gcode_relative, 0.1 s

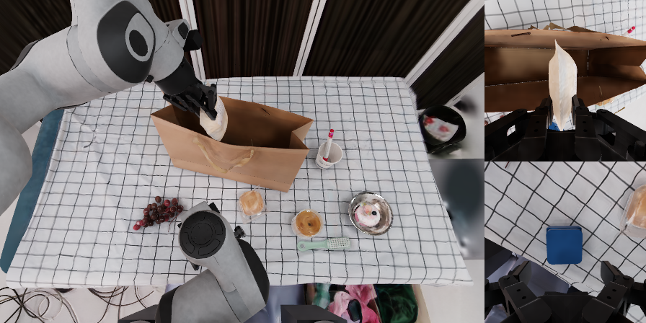R 248 31 122, 0 -1 -100, 56 -83 0, 85. L 537 58 322, -10 -39 -92, -22 -89 40, 20. Camera 203 -24 842, 38 0 -93, 0 -100 0

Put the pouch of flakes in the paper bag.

T1 G91 G1 X0.0 Y0.0 Z0.0 A0.0 B0.0 C0.0 S85.0
T2 G91 G1 X-1.4 Y-5.9 Z-12.5 A0.0 B0.0 C0.0 S0.0
